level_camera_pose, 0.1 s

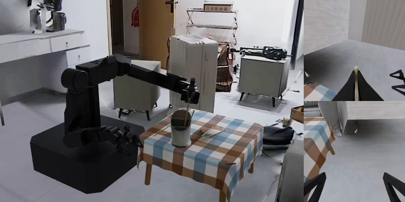R -84 805 1453, 78 36 -51, -55 3 -83, 99. L 203 584 1607, -19 -4 -98, -97 -11 19, 4. Base. Camera 845, 0 34 94, 100 0 0
R479701613578536449445503417099 L551646652481496402403489519004 B500500500

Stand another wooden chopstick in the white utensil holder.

L550647652481496402403489520000
